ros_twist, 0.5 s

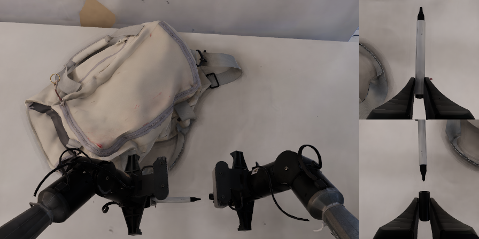R 259 -77 96, -7 52 -85, 99 11 -2, 14. L 240 77 96, 3 -37 -93, -99 -13 3, 12. Camera 84 -1 895, 41 3 -91, 8 -100 0

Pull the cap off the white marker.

right_twist: {linear: {x: 0.000, y: 0.000, z: 0.000}, angular: {x: 0.00, y: 0.00, z: 0.00}}
right_gripper: {position: 0.000}
left_twist: {linear: {x: -0.001, y: 0.003, z: 0.023}, angular: {x: 0.04, y: 0.02, z: -0.05}}
left_gripper: {position: 0.000}
